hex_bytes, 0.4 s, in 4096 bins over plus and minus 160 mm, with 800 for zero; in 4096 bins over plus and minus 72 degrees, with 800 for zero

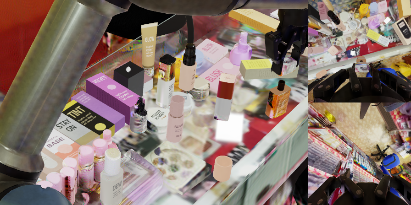R 340 525 43, 48 88 8, -14 -1 99, 88. L 333 807 1222, 0 100 -1, 81 0 59, 48. Camera 940, 4 60 80, 100 -6 0

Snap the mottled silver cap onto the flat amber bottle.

8008008008008008000008068079667FE8007F3E90
